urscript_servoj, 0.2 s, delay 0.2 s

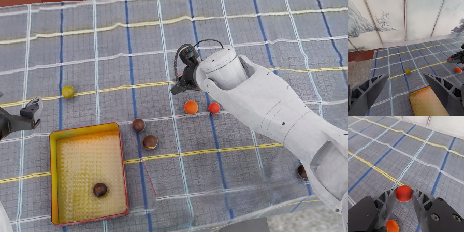R joints -48 -68 31 -61 51 39 -2, 571 -74 45, 50 30 -82, 50 -86 -1, 30. L joints 92 -81 -115 -118 27 52 -61, 460 301 239, 78 -21 -59, -27 -96 -1, 79. Camera 89 15 901, 40 -5 -92, -13 -99 0
servoj([-0.8341, -1.1876, 0.5388, -1.0706, 0.8817, 0.6835, -0.0377]) # right
rq_move(157) # right
servoj([1.6038, -1.4199, -2.0068, -2.0588, 0.4706, 0.9117, -1.0670]) # left
rq_move(0) # left

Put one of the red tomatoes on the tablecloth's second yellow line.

servoj([-0.7877, -1.1900, 0.4893, -0.8749, 0.8363, 0.5742, 0.1066]) # right
rq_move(169) # right
